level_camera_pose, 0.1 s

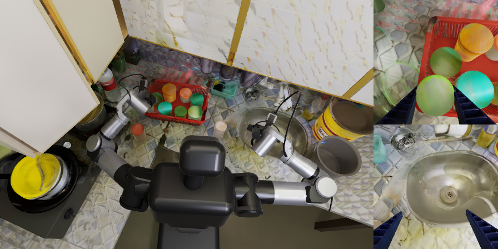R 422 1061 528, 30 73 61, 90 0 -44, 103. L -215 1093 745, 3 76 64, 100 0 -5, 55. Camera 1269, 1 88 47, 100 -1 0
R606765382530573561590500456103 L446773436503576564600500495055

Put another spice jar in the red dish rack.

L446776436503576564600500495014
